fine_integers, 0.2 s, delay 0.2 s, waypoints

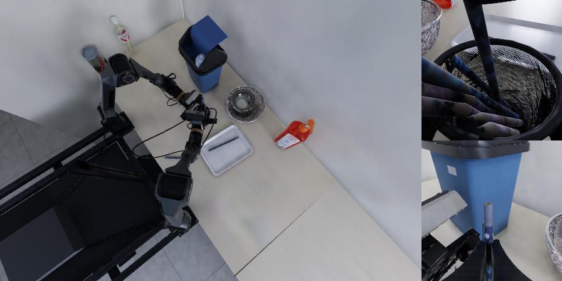R 383 54 161, 71 68 -20, 69 -72 1, 7. L 373 64 67, 23 -88 -41, -97 -26 0, 86. Camera 191 -265 911, 16 21 -97, 79 -61 0
38275,5395,16080,-19713,-8027,-16165,677,37305,6388,6702,17423,-13396,11194,8580

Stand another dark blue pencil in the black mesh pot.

38275,5395,16080,-19753,-7996,-16155,2608,37303,6349,6723,17445,-13377,11196,6960
